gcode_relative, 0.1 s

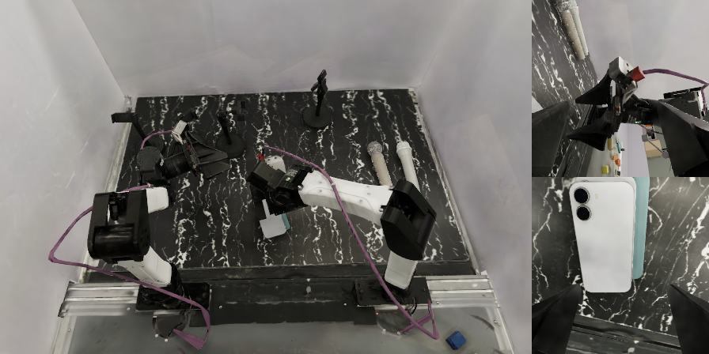R 224 4 99, 40 12 -91, 27 -96 0, 90. L 320 153 218, 38 -92 5, -24 -5 97, 90. Camera -176 27 962, 51 1 -86, -2 -100 -2

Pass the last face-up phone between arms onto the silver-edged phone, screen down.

T1 G91 G1 X-0.1 Y-10.9 Z3.6 A0.0 B-0.1 C-0.6 S90.6
T2 G91 G1 X0.0 Y0.0 Z0.0 A0.0 B0.0 C0.0 S90.6
